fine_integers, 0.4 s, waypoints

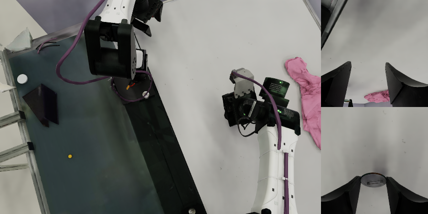R 248 34 97, -3 44 -90, 100 0 -3, 43. L 106 417 117, 6 2 -100, 79 61 6, 59. Camera -28 -3 814, 8 19 -98, 93 -37 0
24754,3401,9736,-19664,-19467,-4176,4286,10570,41747,11664,13660,27791,718,5902

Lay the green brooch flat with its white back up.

24184,2819,6644,-20975,-20865,-1829,3228,3889,42409,11904,11690,29106,-354,5982
